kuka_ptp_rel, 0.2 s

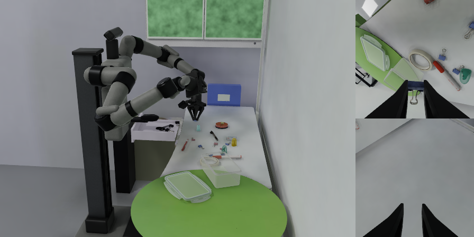R joints -1 60 38 -120 -12 -63 -47, 443 -235 396, 59 70 -41, -13 58 81, 21. L joints -61 45 -66 -101 -86 -53 4, 395 25 164, -1 -58 -81, 59 65 -47, 18. Camera 472 -1758 815, -9 94 -34, 100 9 0

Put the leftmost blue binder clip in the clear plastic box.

R: PTP_REL {A1 -6.08, A2 -1.67, A3 -11.32, A4 3.31, A5 -3.85, A6 0.56, A7 4.08}
L: GRIP(0.0)
